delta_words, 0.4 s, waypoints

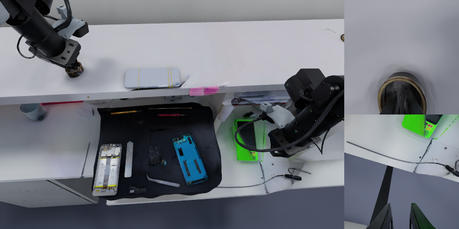R 301 469 202, 0 100 0, 92 0 39, 19. L -271 361 409, 2 94 35, 93 11 -34, 8. Camera 570, 2 83 56, 100 -3 0

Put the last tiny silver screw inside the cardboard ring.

R right 0 tipaway 0 close 1 L left 3 up 34 near 11 tipaway 4 close 1
